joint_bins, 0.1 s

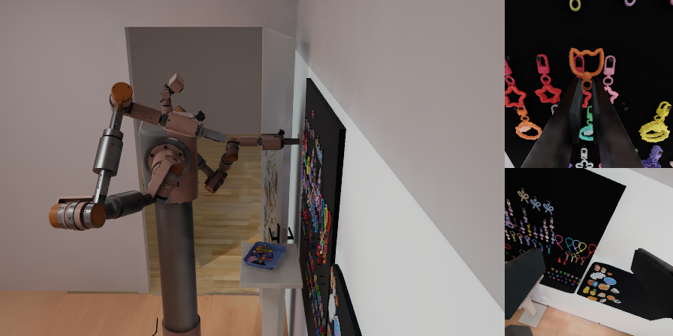R joints 149 30 -54 -117 126 96 25, 173 -486 1822, 94 -1 -35, 9 -96 27, 78. L joints 48 88 -34 -115 32 78 -50, 557 157 1603, 99 -14 0, -14 -99 1, 7. Camera 102 -1767 2194, 12 93 -34, 99 -13 0

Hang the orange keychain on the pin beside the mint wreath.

128 128 128 128 128 128 128 255 132 130 134 137 136 123 121 0
